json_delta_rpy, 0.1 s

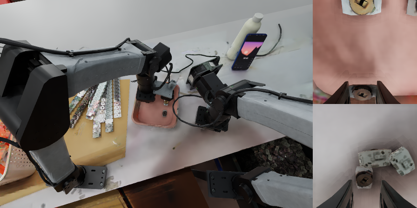R 199 -175 23, -2 -1 -100, -23 -97 1, 30. L 304 51 30, -1 1 -100, -100 7 1, 29. Camera 56 -4 554, 39 4 -92, 5 -100 -2

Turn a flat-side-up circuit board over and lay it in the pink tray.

{"right": {"position": {"x": 0.2, "y": 0.1, "z": -1.8}, "grip": 0.31}, "left": {"position": {"x": -0.5, "y": 0.3, "z": -1.5}, "grip": 0.25}}
